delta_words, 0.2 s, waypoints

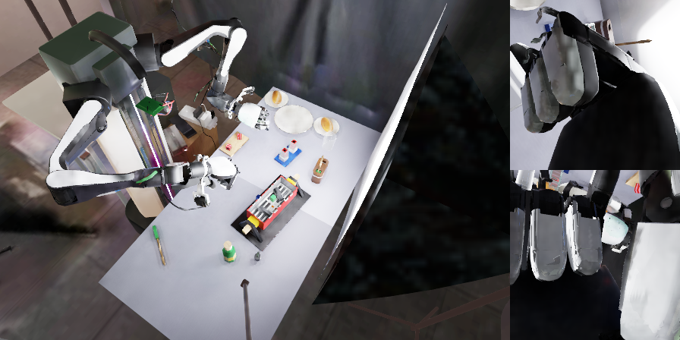R -134 1010 627, -21 91 36, -88 -2 -47, 21, tips 33 93 71, 35 46 76, 22 74 4, 40 70 -7, 51 71 -24. L 27 1103 1010, 23 97 1, 74 -17 -65, 49, tips 34 -106 85, 35 -30 87, 20 -70 21, 33 -71 6, 48 -69 -7. Camera 1161, 0 83 56, 100 0 0

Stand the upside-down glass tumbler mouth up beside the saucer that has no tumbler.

R open 5i500500500 L right 6 up 8 away 14 tipnear 6 ccw 7 tipleft 2 close 49
